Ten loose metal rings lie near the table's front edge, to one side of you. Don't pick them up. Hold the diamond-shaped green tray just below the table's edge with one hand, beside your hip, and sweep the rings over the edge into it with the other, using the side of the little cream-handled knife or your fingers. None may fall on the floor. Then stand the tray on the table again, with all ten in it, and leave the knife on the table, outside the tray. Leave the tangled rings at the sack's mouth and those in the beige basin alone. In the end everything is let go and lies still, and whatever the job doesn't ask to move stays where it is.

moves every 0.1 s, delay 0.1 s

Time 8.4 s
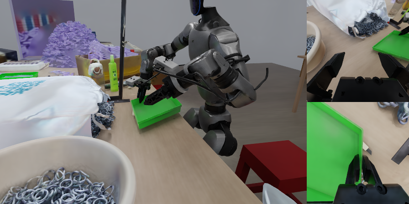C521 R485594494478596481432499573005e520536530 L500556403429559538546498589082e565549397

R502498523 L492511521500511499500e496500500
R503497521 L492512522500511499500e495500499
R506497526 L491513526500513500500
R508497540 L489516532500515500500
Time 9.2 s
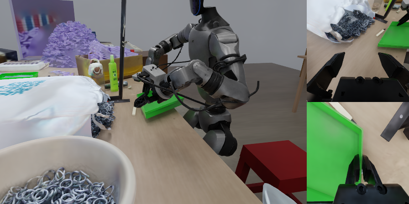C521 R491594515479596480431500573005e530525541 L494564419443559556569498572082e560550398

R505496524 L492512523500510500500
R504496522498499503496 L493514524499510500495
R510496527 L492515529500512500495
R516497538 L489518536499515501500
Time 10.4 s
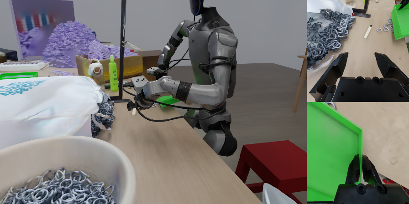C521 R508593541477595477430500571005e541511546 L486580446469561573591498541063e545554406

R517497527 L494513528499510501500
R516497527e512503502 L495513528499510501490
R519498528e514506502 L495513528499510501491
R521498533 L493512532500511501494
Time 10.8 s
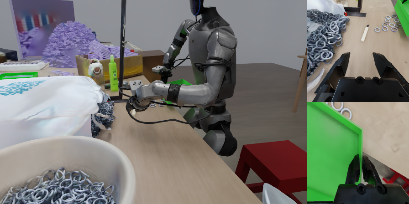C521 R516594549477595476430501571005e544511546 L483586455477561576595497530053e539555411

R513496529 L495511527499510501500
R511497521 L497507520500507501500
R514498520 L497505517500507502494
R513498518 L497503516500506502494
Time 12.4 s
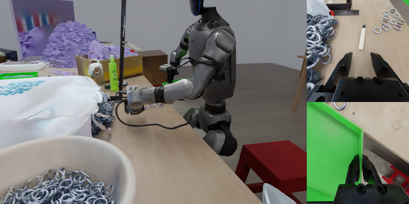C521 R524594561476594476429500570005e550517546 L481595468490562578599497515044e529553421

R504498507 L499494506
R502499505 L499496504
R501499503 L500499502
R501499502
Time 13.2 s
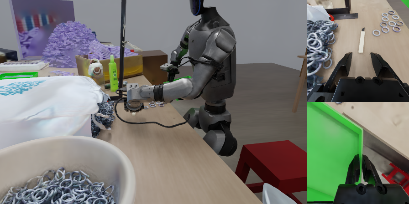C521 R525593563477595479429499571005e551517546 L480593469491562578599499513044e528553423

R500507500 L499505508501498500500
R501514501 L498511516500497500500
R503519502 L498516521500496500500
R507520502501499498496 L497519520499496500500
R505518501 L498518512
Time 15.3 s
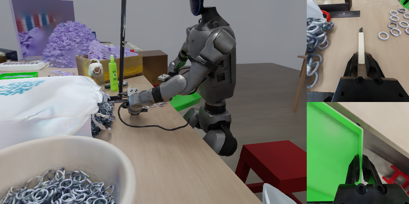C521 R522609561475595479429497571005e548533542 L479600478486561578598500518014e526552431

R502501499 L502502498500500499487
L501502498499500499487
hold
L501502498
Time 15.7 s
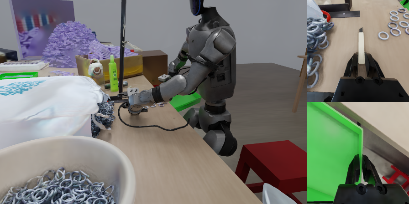C521 R522609561476595479429498570005e548533542 L479600478486561578598500518014e526552431

L501502499
L501502499
L501502498
L501502498
L501501499
L501502499
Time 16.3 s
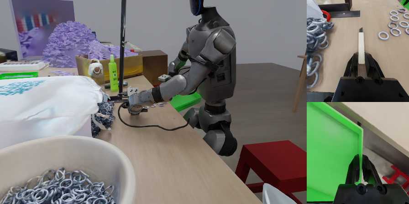C521 R522609561477595479429498570005e548533542 L479600478486561578598500518014e526552431

L501502498
L501502498
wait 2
L503494500
L505486500
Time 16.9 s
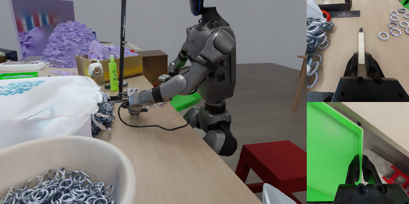C521 R522609561477595479429498570005e548533542 L479600478486561578598500518014e526552430

L507484507498503499490
L506482518498507501490
L505489522499508502490
L504495521500508504490
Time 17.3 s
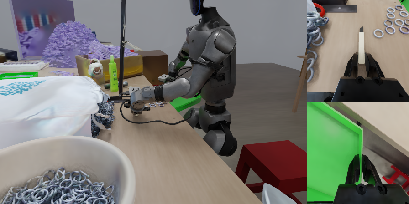C521 R522609561477595479429498570005e548533542 L483600478491567574599495516014e528554428

L502500516501505504490
L502503512501503504490
L511502513
L520501515
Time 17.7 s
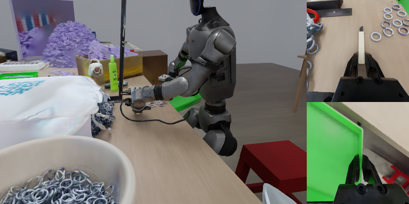C521 R522609561477595479429498570005e548533542 L484600482491566575599499512014e528554431

L529501518500500500490
L532501518
L532501518500500498490
L532501518499500498490
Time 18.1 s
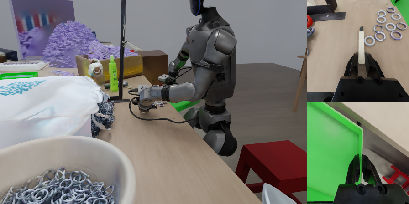C521 R522609561477595479429498570005e548533542 L491600486489565575599501514014e535559430

L532501519
L532501520499500499490
L531501520
L531500521500500498490
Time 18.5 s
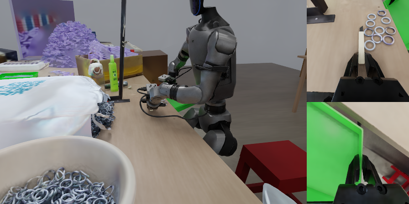C521 R522609561477595479429498570005e548533542 L500600492487566574599501516014e542562432

L531501521
Re499501499 L522501515e512503506
Re499501499 L513500509e504501501
L516501510500500499490
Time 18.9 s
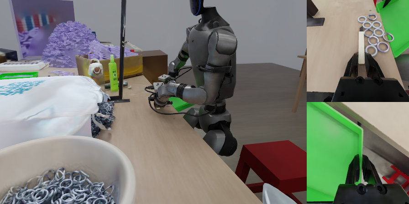C521 R522609561477595479429498570005e548533542 L507600497487566574599501517014e547563434

Re499501499 L516501510e504501501
Re499501499 L513501508e501500499
L518501512501501497490
Re500501499 L517501511501501496490e503501502
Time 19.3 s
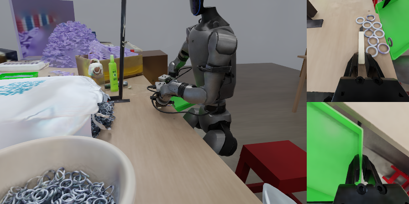C521 R522609561477595479429498570005e548533542 L509600499484566573598503518014e547563434

Re500501499 L515501509501501497490e500500500
Re500501499 L510501504501502497490e496499496
R502501500 L517501510501501497490
R502501499e500501499 L517501510501501496490e503500503
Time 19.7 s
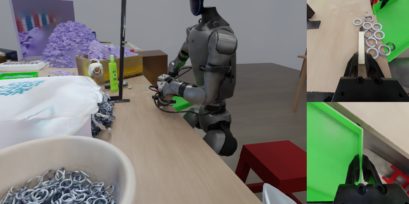C521 R522609561476595479429497570005e548533542 L511600501484566573598503519014e547563434

R502501499e500501499 L514501508501501497490e500500501
L500500500500500500490
L500500500500500500490
hold
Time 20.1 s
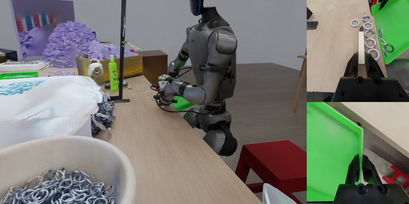C521 R522609560476595479429498570005e548533542 L512600502485566574598502519014e547563434

hold
hold
Le504501502
Le504501503
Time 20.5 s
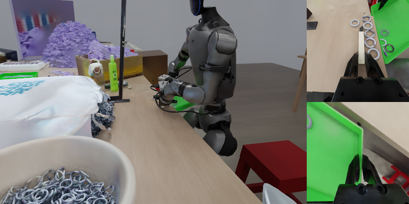C521 R522609560476595479429498570005e548533542 L513600502485566574598502518014e546563434

hold
hold
hold
Le489497493
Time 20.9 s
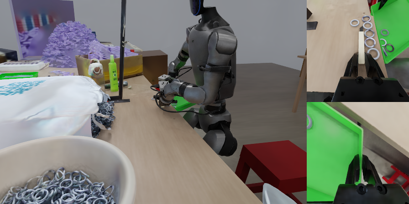C521 R522609560476595479429498570005e548533542 L513600502485566574598502518014e546563434

Le476493486
Le466488483
L502500501e465484486
L503500501e465481490
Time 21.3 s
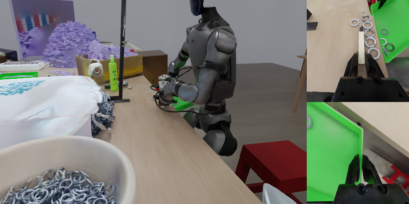C521 R522609560476595479429498570005e548533542 L512600501485566573598503517014e539560430

L503500501e464477493
Le462473497
L500501498e469475499
L497502496
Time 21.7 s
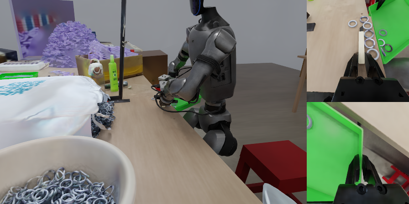C521 R522609560477595479429498570005e548533542 L514600503487566574599502515014e529555428

L493502494498496500490
L490502493498497501490
L490501494497498502490
L491501495498498502490
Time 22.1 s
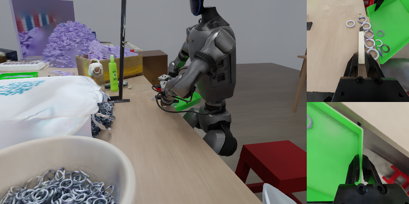C521 R522609560477595479429498570005e548533542 L515600503488565575599500516014e526552428

L492501496498498502490
L495501497
L496500498
L498500499
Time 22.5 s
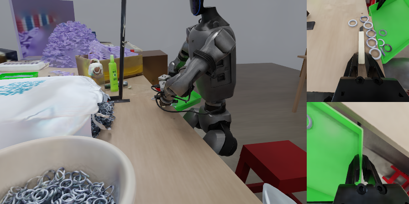C521 R522609560477595479429498570005e548533542 L514600502487566574599501517014e525551428

L498500499
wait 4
L505501501501498499490
L511501503501497498490
L513501507501497498490
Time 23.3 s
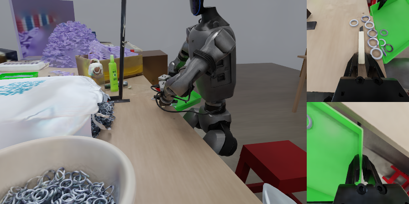C521 R522609560477595479429498570005e548533542 L513600502484566574598502519014e525551428

L516502511500500497490
L518502515500502496490
L518501516500503496490
L519502515500503497490
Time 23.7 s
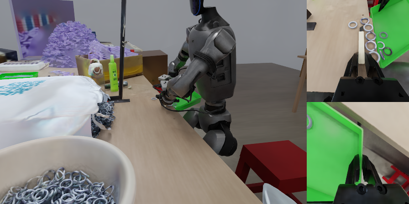C521 R522609560477595479429498570005e548533542 L515600505482566573598503522014e526552431

L520502514500504497490
L522501514501504497490
L522501514501504497490
L518492509501503498490
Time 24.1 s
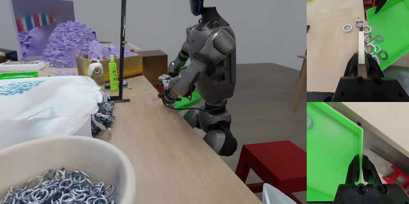C521 R522609560477595479429498570005e548533542 L518600509483566573598502521014e527553434

L514484505500503498490
L497483503500503498490
L479483508503501497490
L466485512505500498490
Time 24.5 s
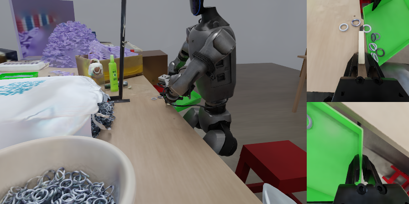C521 R522609561477595479429498570005e548533542 L519599508485570570598503518014e526552435

L464488513506500498490
L475489514506501498490
L478489513506501499490
L479489513506501500490
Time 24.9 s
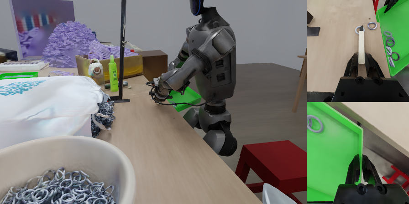C521 R522609561477595479429498570005e548533542 L507599508485570570598500520014e522548437

L479489513506501500490
L482490512505502500490
L491490512505502500490
L493490512505502501490
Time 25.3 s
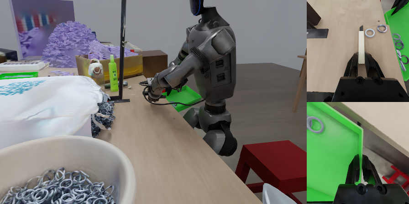C521 R522609561477595479429498570005e548533542 L499599509485570570598500521014e521546440

L495490512505502501490
L493489512505502501490
L494489512505503501490
L496490512505503501490
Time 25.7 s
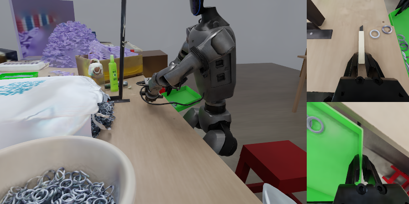C521 R522609561477595479429498570005e548533542 L496599509485570570598500522014e521545441

L497490512505503501490
L497490512505502501490
L497490512505502501490
L499490512504503501490
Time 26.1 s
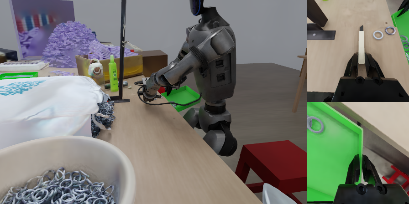C521 R522609561477595479429498570005e548533542 L494598509485569570598500522014e521545443

L501490511504503501490
L503490511504503501490
L504491511505503501490
L504491511505503501490
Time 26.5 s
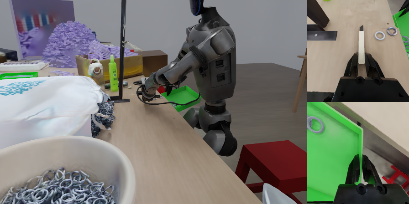C521 R522609561477595479429498570005e548533542 L492598509484569570598500522014e521544444

L504491511505503501490
L504493508503502500490
L503495506
L502497504
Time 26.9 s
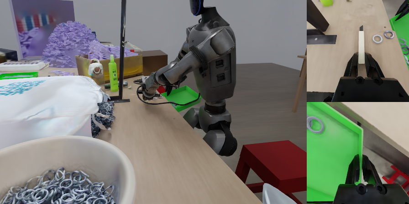C521 R522609561477595479429498570005e548533542 L493597511485567573598500520014e521544444

hold
hold
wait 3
L502505500499501500490
L505511501498501499490
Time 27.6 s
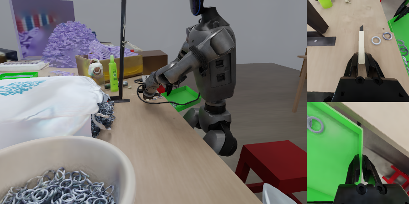C521 R522609561477595479429498570005e548533542 L494596512486567573598499519014e521544445

L507516501496501499490
L507519500495501499490
L512513500496504500490
L517508501498506500490
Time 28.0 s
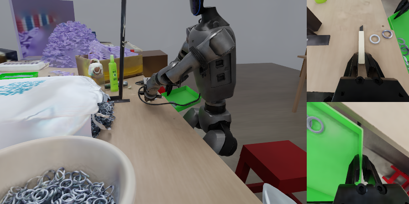C521 R522609561477595479429498570005e548533542 L496600513488569572598498518014e523545448

L522505502499508500490
L526504504499508500490
L526504503498508500490
L527503502498508500490
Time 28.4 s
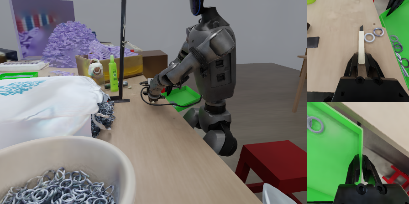C521 R522609561477595479429498570005e548533542 L502600515493569572599499510014e523546447

L528504501499508500490
L527504500499508500490
L528503498499508500490
L528503497498508500490
